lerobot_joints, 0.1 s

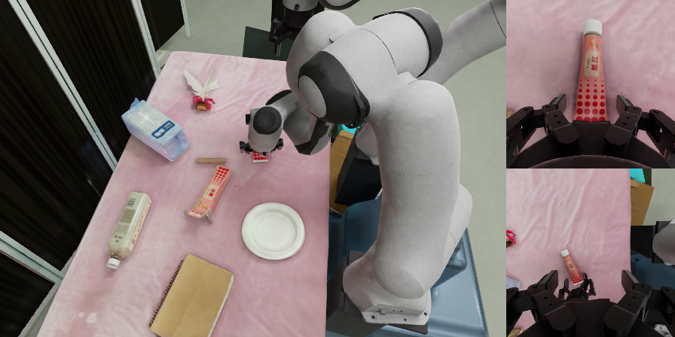R joints -1 -41 0 -154 0 112 45, 325 -255 309, -1 0 -100, -100 2 1, 85. L joints -26 26 -21 -132 -94 178 75, 386 -111 24, 14 -41 -90, -94 -33 1, 70. Camera 241 564 902, 14 -56 -82, -97 -25 0
{"right_j1.pos": -0.9, "right_j2.pos": -41.4, "right_j3.pos": -0.2, "right_j4.pos": -153.7, "right_j5.pos": 0.0, "right_j6.pos": 111.9, "right_j7.pos": 45.0, "right_grip.pos": 100, "left_j1.pos": -26.3, "left_j2.pos": 26.3, "left_j3.pos": -21.5, "left_j4.pos": -132.3, "left_j5.pos": -94.1, "left_j6.pos": 177.8, "left_j7.pos": 75.2, "left_grip.pos": 83}

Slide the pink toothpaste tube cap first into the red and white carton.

{"right_j1.pos": -0.9, "right_j2.pos": -41.4, "right_j3.pos": -0.2, "right_j4.pos": -153.7, "right_j5.pos": 0.0, "right_j6.pos": 111.9, "right_j7.pos": 45.0, "right_grip.pos": 100, "left_j1.pos": -26.5, "left_j2.pos": 26.7, "left_j3.pos": -21.5, "left_j4.pos": -131.8, "left_j5.pos": -94.9, "left_j6.pos": 178.1, "left_j7.pos": 76.0, "left_grip.pos": 82}
